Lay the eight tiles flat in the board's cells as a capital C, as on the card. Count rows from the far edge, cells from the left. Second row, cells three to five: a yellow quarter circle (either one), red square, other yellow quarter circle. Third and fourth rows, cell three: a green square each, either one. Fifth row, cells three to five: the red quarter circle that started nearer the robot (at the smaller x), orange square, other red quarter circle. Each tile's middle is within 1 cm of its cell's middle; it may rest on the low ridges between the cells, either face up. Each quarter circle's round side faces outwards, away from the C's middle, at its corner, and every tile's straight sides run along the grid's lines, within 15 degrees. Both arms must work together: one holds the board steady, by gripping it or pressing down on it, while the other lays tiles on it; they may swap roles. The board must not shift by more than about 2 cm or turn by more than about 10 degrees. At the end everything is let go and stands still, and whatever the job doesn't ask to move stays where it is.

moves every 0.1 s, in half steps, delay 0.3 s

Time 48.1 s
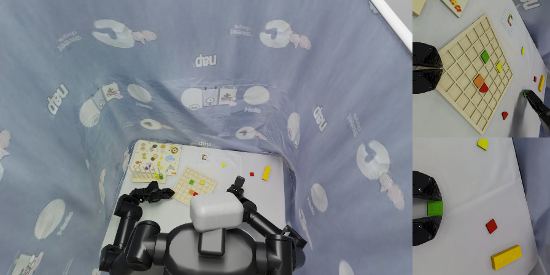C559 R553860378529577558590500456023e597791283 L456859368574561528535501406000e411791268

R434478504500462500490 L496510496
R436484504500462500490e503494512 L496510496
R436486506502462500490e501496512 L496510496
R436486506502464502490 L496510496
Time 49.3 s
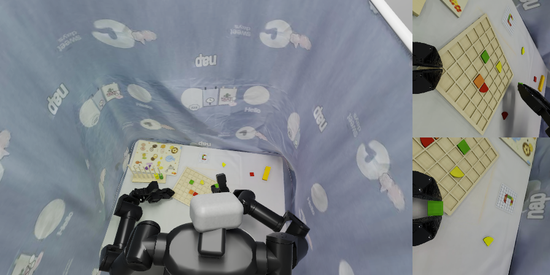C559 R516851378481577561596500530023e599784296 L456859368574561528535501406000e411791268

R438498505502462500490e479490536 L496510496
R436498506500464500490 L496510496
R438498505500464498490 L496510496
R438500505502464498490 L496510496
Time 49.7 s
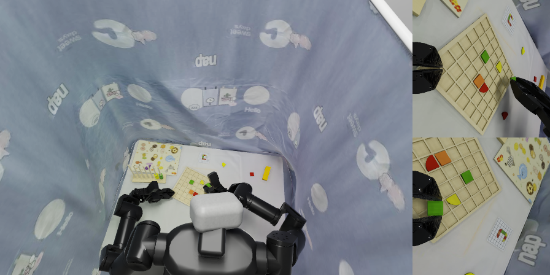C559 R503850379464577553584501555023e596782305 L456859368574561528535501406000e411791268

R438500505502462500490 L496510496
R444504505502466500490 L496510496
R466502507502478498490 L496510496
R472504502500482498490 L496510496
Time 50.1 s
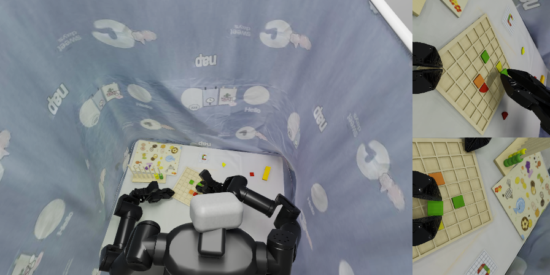C559 R489851379451577542566501575023e591778313 L456859368574561528535501406000e411791268

R472504502500482500490 L496510496
R470502503502484500490 L496510496
R478504502502488498490 L496510496
R482502502500490500490 L496510496
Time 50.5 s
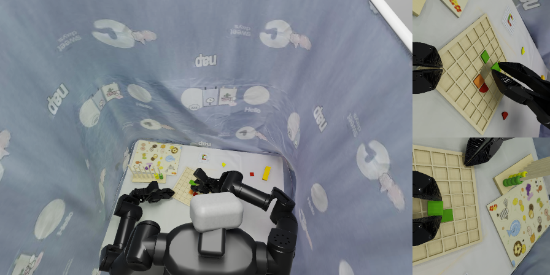C559 R482851379445577534554501584023e586775319 L456859368574561528535501406000e411791268

R490502503500494500490 L496510496
R496506504 L496510496
R496512500500498500490 L496510496
R496514498500496500490 L496510496
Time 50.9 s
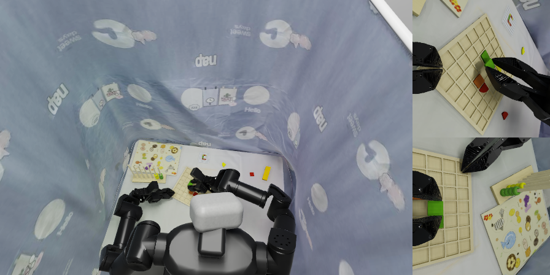C559 R479852380444577531548500588023e583774321 L456859368574561528535501406000e411791268

R498516498 L496510496
R498510498 L496510496
R498504500 L496510496
L496510496
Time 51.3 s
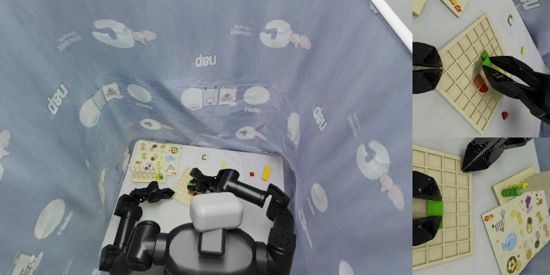C559 R478854380443577530546500589023e582774321 L456859368574561528535501406000e411791268

L496510496
L496510496
L496510496
L496510496
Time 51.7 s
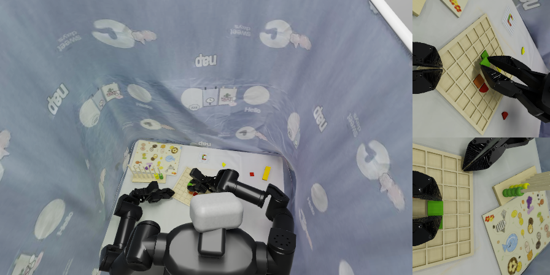C559 R478855380443577529546500589023e582774321 L456859368574561528535501406000e411791268

L496510496
L496510496
R498506500 L496510496
R496512500 L496510496
R498514498500500500505 L496510496
R500514498 L496510496
R500508498500500500509 L496510496
R500504498 L496510496
R500502498500500500514 L496510496
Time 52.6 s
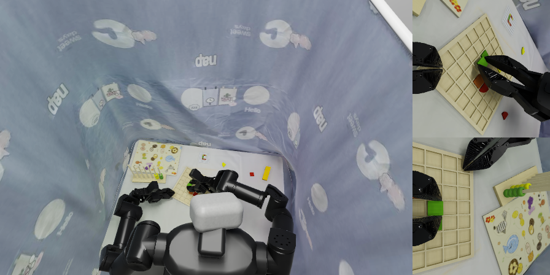C559 R477857380443577530546500589024e581774321 L456859368574561528535501406000e411791268

L496510496
R500502500500500500506 L496510496
R500500500 L496510496
R508478505500500498500 L496510496
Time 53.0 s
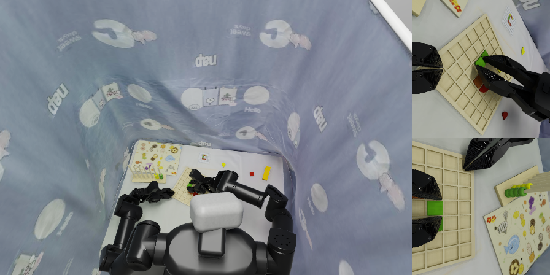C559 R477857380443577530546500589033e581775321 L456859368574561528535501406000e411791268

R517458511498500496500 L496510496
R537454533498504496500 L496510496
R552466546497506494500 L496510496
R564478547497508490500 L496510496
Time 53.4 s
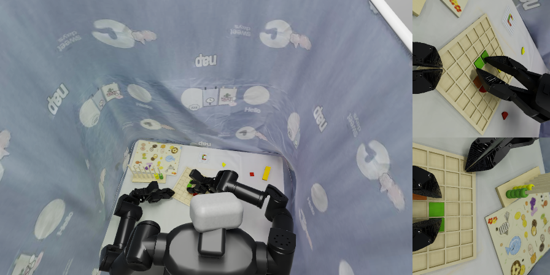C559 R479855379444578528546501589033e582773322 L456859368574561528535501406000e411791268

R562484547497508490500 L496510496
R564488549495508490500 L496510496
R566494548495508490500 L496510496
R567494550495508490504 L496510496
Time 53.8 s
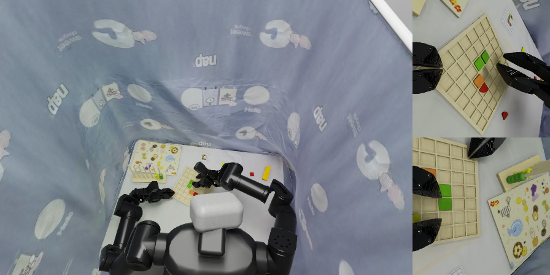C559 R489850387450582529549500587033e585768325 L456859368574561528535501406000e411791268

R568498548495508490500 L496510496
R568498548495508490500 L496510496
R568502546495508490500 L496510496
R568502546495508490500 L496510496
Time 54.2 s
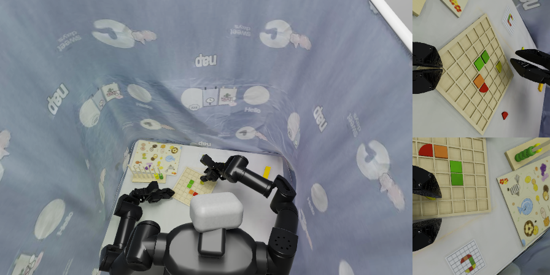C559 R501849396456586527554501584035e586763328 L456859368574561528535501406000e411791268

R564504545495506490500 L496510496
R562504545495506490500 L496510496
R562504545495508490500 L496510496
R558504541495508490500 L496510496
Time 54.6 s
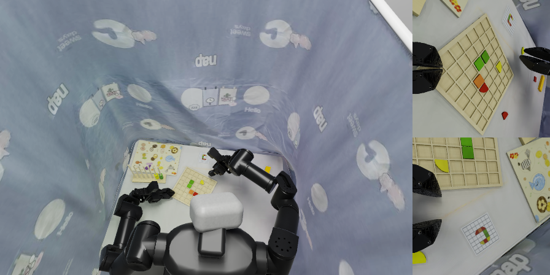C559 R515851404463590525557501582036e585759331 L456859368574561528535501406000e411791268

R536502527495504494500 L496510496
R528504522498502496500 L496510496
R528506522498502496500e482502504 L496510496
R530506521497504494500 L496510496
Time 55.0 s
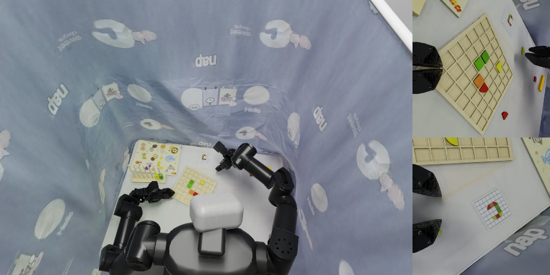C559 R525852411469592523561500579036e582756333 L456859368574561528535501406000e411791268

R519504514 L496510496
R515502511498502498500 L496510496
R515500511 L496510496
R507504507 L496510496
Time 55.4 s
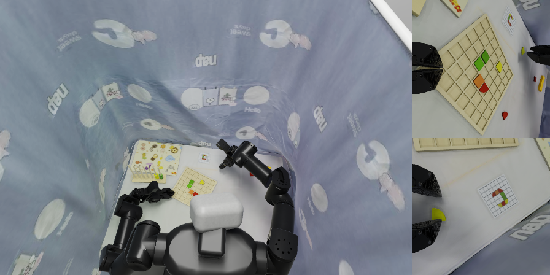C559 R530853414472594522562500579036e579755334 L456859368574561528535501406000e411791268

R504510504 L496510496
R504514502 L496510496
R502516502 L496510496
R502510502 L496510496
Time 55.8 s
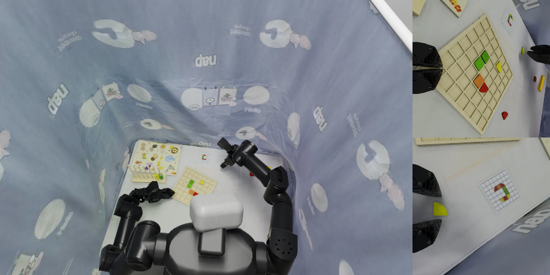C559 R532854416473594522562500578036e577755335 L456859368574561528535501406000e411791268

R502504500 L496510496
L496510496
L496510496
L496510496
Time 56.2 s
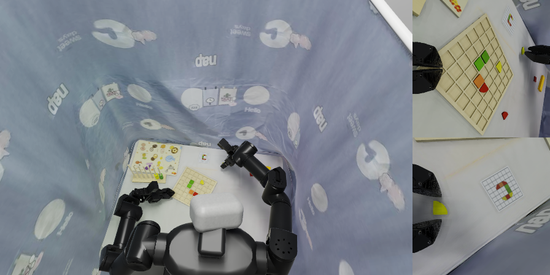C559 R532856416473594522562500578036e576756334 L456859368574561528535501406000e411791268

L496510496
L496510496
L496510496
L496510496
R502510498500502500500 L496510496
R502520496 L496510496
R501520494 L496510496
R498514498 L496510496
R498510500 L496510496
R498508498 L496510496
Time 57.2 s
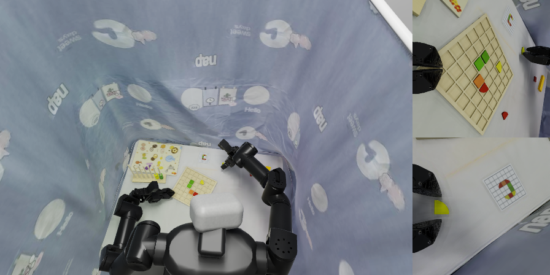C559 R533859416473594522563500578036e575757334 L456859368574561528535501406000e411791268

R498504498500500498463 L496510496
R498502500500500498463 L496510496
R500504498500500498472 L496510496
R504504498498500500477 L496510496
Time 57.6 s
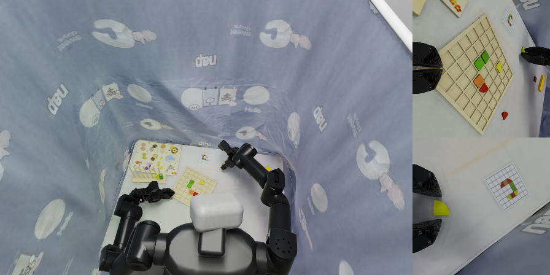C559 R533860416473594522563500578028e574758334 L456859368574561528535501406000e411791268

R504504498498500500477 L496510496
R504504498500500498477 L496510496
R495480494 L496510496
R487456489 L496510496
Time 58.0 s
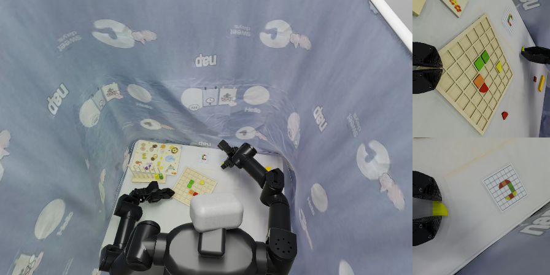C559 R532860416473594522563500578023e574758334 L456859368574561528535501406000e411791268

R459450486500502502490 L496510496
R438462477500506504490 L496510496
R427474468498506504490 L496510496
R425482466498512504490 L496510496
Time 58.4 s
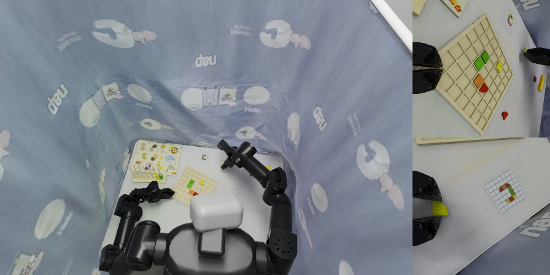C559 R531856414475594521564500577023e576757334 L456859368574561528535501406000e411791268

R423484467497520506490 L496510496
R429490466495520507490 L496510496
R435492470495524508490 L496510496
R435494470495532510490 L496510496
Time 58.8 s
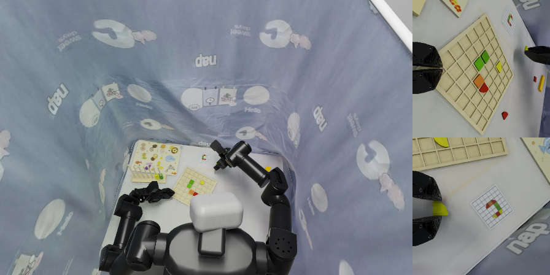C559 R518851408476594523572501570023e574759333 L456859368574561528535501406000e411791268

R441496471493536511490 L496510496
R443496471493536513490 L496510496
R452498476495536512490 L496510496
R456502476495536512490e491538471 L496510496
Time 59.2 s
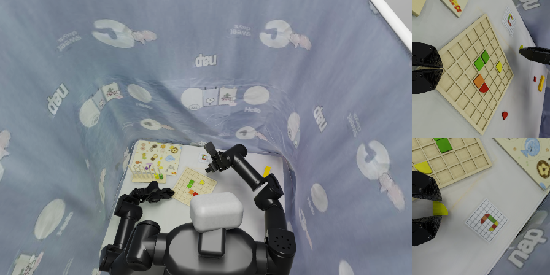C559 R507850402477594526585506553023e569766330 L456859368574561528535501406000e411791268

R456500478495536512490e496534472 L496510496
R470502481497534508490 L496510496
R468504481497534510490 L496510496
R462500479497534512490 L496510496
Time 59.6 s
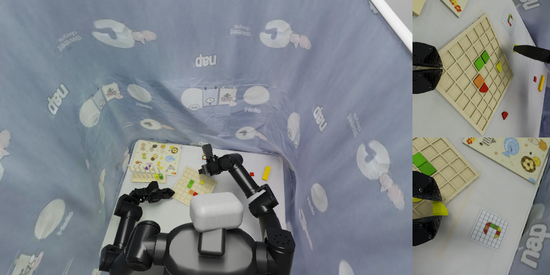C559 R499849399478593529595514528023e564775323 L456859368574561528535501406000e411791268

R466500481497534512490e497534464 L496510496
R468500481499534512490e501528466 L496510496
R476504482501534508490 L496510496
R474506480501534510490 L496510496
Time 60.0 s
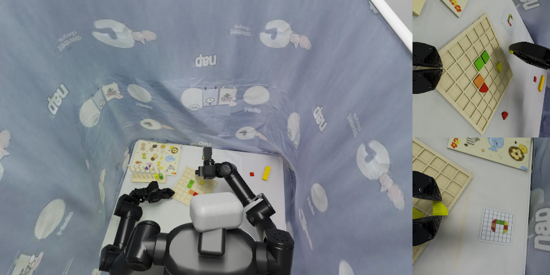C559 R493850396479592533598522502023e562782316 L456859368574561528535501406000e411791268

R470504481501534512490 L496510496
R472504482501534510490 L496510496
R472504482503532508490e497508486 L496510496
R475504484503526508490 L496510496
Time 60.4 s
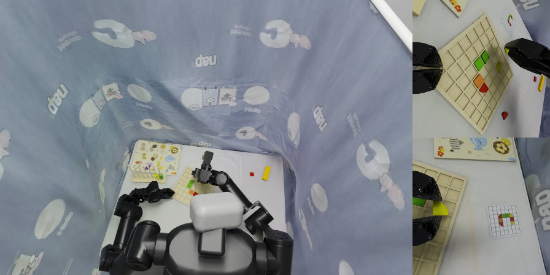C559 R489850394483590540593528477023e560788309 L456859368574561528535501406000e411791268

R483504485502516504490 L496510496
R489508491500510502490 L496510496
R490510495 L496510496
R494512499500502500490e509492515 L496510496
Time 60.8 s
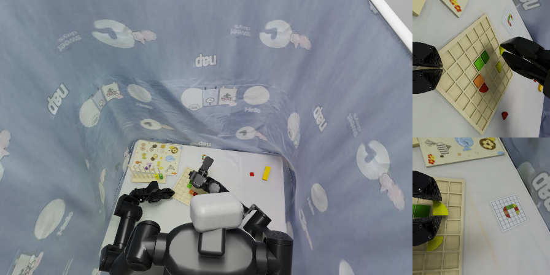C559 R486852392487589544585533459023e559789306 L456859368574561528535501406000e411791268

R496512500e510490517 L496510496
R500508502 L496510496
R502504500 L496510496
L496510496
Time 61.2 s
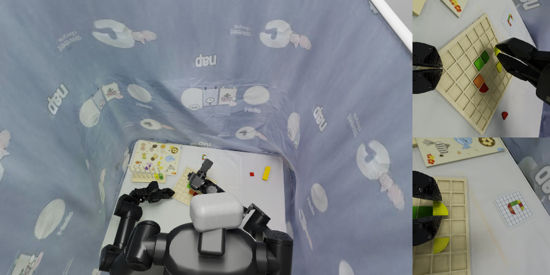C559 R484854391487588545584534457024e559789307 L456859368574561528535501406000e411791268

L496510496
L496510496
L496510496
L496510496
L496510496
R502506500 L496510496
R506512499 L496510496
R506514499500498500505 L496510496
R504514498e513492511 L496510496
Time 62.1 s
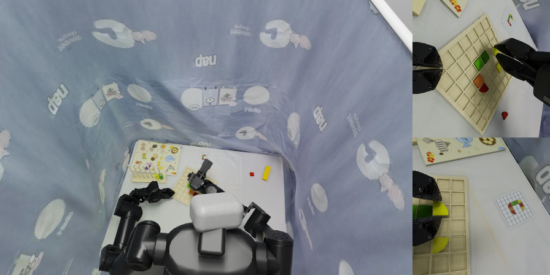C559 R484854392487588545584534457024e560788308 L456859368574561528535501406000e411791268

R502510498500500500509e514490517 L496510496
R502504502 L496510496
R500500502500500500514 L496510496
L496510496
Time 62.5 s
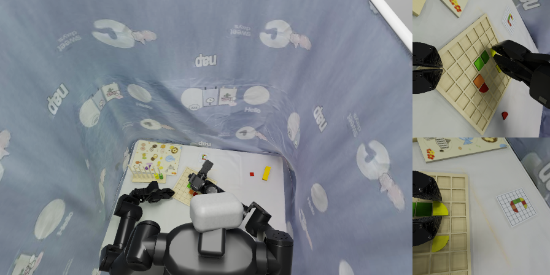C559 R485857391487588545584534458024e561788308 L456859368574561528535501406000e411791268

L496510496
R500500502500500500493 L496510496
R500500502500500500491 L496510496
R500500502500500500492 L496510496
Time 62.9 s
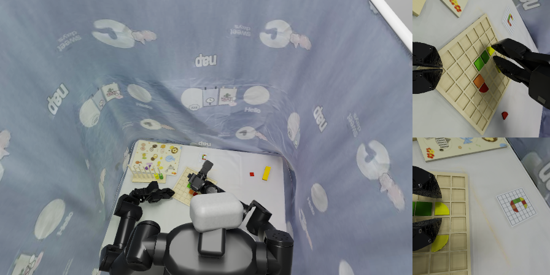C559 R485857391487588545584534458036e562787310 L456859368574561529535501406000e411791268

L496510496
L496510496
L496510496
L496510496
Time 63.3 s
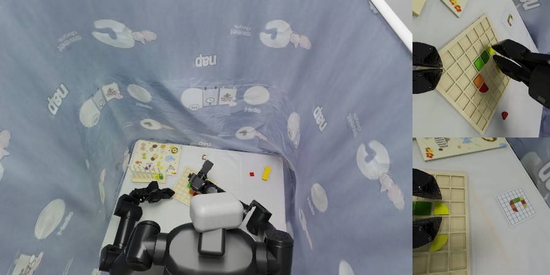C559 R485857391487588545584534458027e562787310 L456859368574561529535501406000e411791268

R498498500500500500506 L496510496
R498498500500500500506 L496510496
R510480501498502500505 L496510496
R522460502496506500500e528486520 L496510496
R545460508492512501500e538484521 L496510496
R563472511488514499500 L496510496
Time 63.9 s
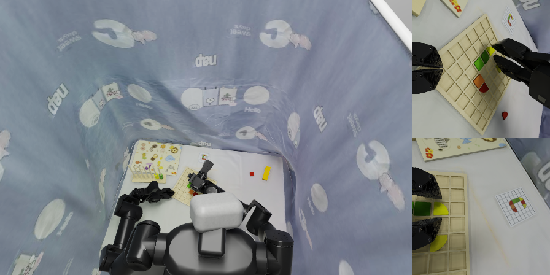C559 R486856391487589544584533457032e563787310 L456859368574561529535501406000e411791268

R555484507490514501500 L496510496
R557486511492516501500 L496510496
R563492505488518501500 L496510496
R563494509490516499500e535486511 L496510496
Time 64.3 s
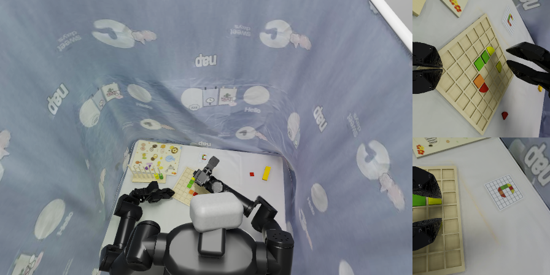C559 R497850393491592538579530447032e569785313 L456859368574561529535501406000e411791268

R563496509492518499500e535484511 L496510496
R567494508492520499500 L496510496
R567496506492520499500 L496510496
R567498508494520499500 L496510496
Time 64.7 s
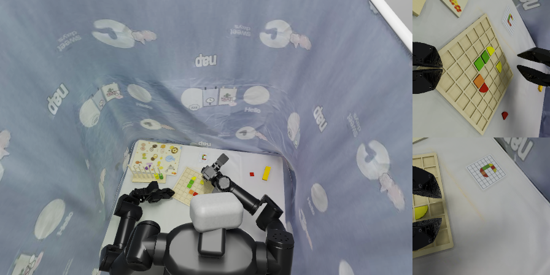C559 R508849394495595532572526435032e575784313 L456859368574561529535501406000e411791268

R569500506494522497500 L496510496
R575502505492522497500e531484507 L496510496
R573502508494522497505e531482509 L496510496
R579500511495524492505 L496510496
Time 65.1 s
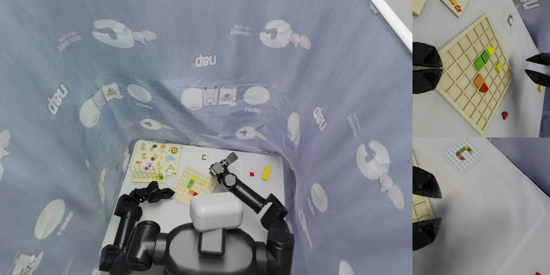C559 R523849395501596527561521424032e580782314 L456859368574561529535501406000e411791268

R573502508495524492500 L496510496
R575504507495524492500 L496510496
R577504509495524490500 L496510496
R573504508495524490500e515482513 L496510496
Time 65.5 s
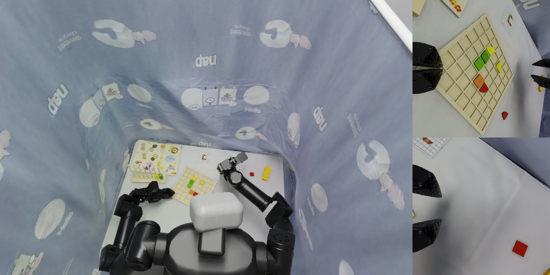C559 R537849396508597522549515414036e584780315 L456859368574561529535501406000e411791268

R573504508497524488500e514480517 L496510496
R577506509497522486500 L496510496
R567506506497520488500 L496510496
R569506506497522486500 L496510496
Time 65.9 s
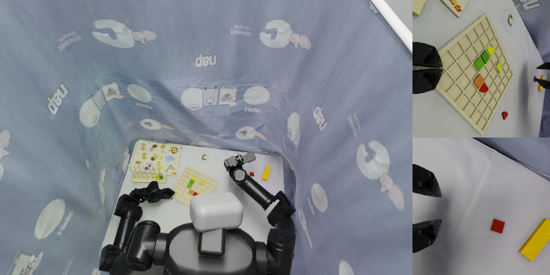C559 R552850398518597517534510406036e586778316 L456859368574561529535501406000e411791268

R569506506495522484500 L496510496
R561506507495520486500e492480523 L496510496
R549506506497516488500e492478523 L496510496
R541504506499512488500 L496510496
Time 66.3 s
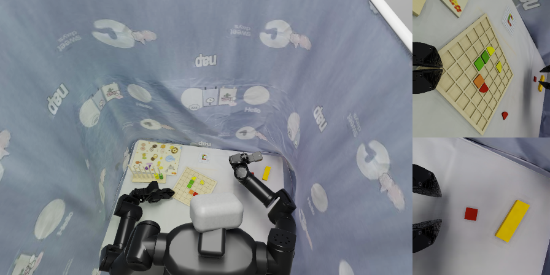C559 R564851399528595511521505402036e586775318 L456859368574561529535501406000e411791268

R532506503497510490500 L496510496
R524506502497508492500 L496510496
R520504502497506494500 L496510496
R514502501500504496500e499484514 L496510496
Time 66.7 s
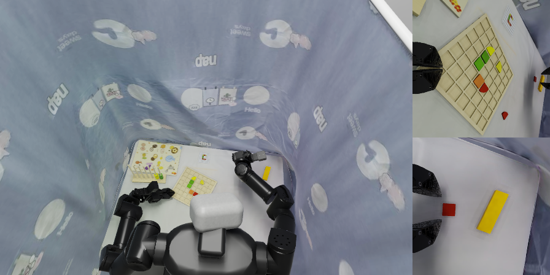C559 R574853400537593505510501400036e584772322 L456859368574561529535501406000e411791268

R508506501e501484514 L496510496
R508508503500500496500 L496510496
R506512499 L496510496
R502516500 L496510496
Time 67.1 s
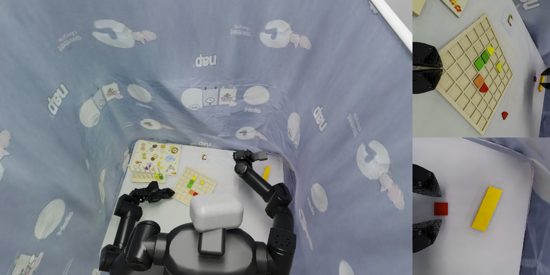C559 R577854401539592503506501400036e582771324 L456859368574561529535501406000e411791268

R502512498500500498500 L496510496
R500506496e499492508 L496510496
Re501490508 L496510496
R502496504 L496510496
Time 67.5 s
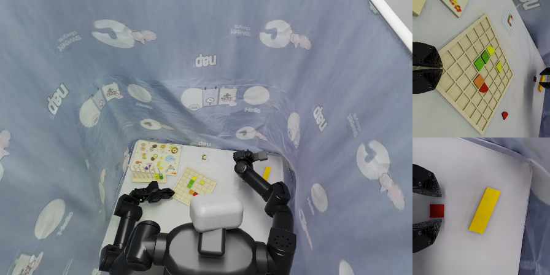C559 R578856401540592503506500400036e581770325 L456859368574561529535501406000e411791268

R502500502 L496510496
L496510496
L496510496
L496510496
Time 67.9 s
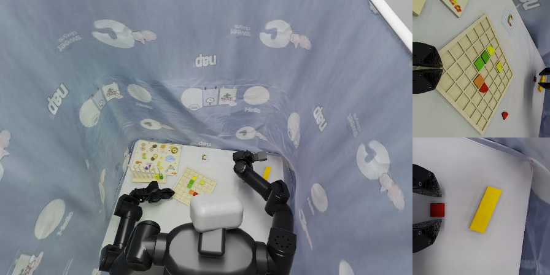C559 R578856401540591503506500400036e581769326 L456859368574561529535501406000e411791268

L496510496
R499506494 L496510496
R499510492500502500500 L496510496
R497512494 L496510496
R498512498 L496510496
R498514498 L496510496
R498514498e495490508 L496510496
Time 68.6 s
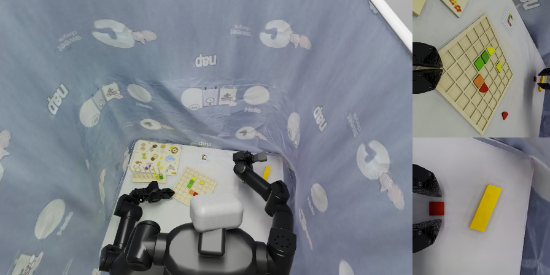C559 R578858400541591502505500400036e580769326 L456859368574561529535501406000e411791268

R498510498e497486510 L496510496
R502502504 L496510496
R502502500500500498463 L496510496
R500502500500500500463 L496510496
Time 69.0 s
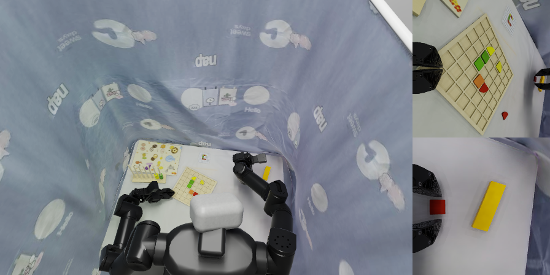C559 R578860400540592502505500400036e579769326 L456859368574561529535501406000e411791268

R500504498500500500471 L496510496
R498504498500500500477 L496510496
R498504498500500500477 L496510496
R498504498498498500477 L496510496
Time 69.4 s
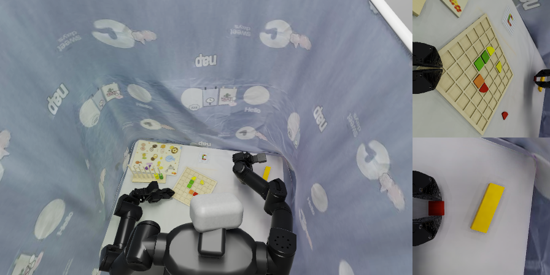C559 R578860400541591502504500400024e579768327 L456859368574561529535501406000e411791268

R492482497498492500490 L496510496
R484462495500488500490 L496510496
R470462501502474500490 L496510496
R458474500500464500490 L496510496
R453486492500460500490e536476501 L496510496
